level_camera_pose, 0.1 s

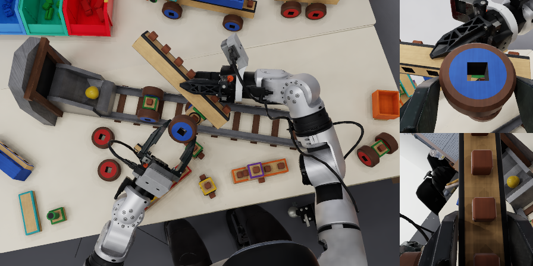R -23 612 246, -99 12 10, 15 74 65, 31. L -36 614 147, 54 -14 83, 82 30 -49, 51. Camera 822, 0 97 23, 100 0 0
R494653311401512510515574565031 L491653287554486583582530451051

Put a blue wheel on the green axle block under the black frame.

R494652311401511509514574566000 L493654287557485581580531449009
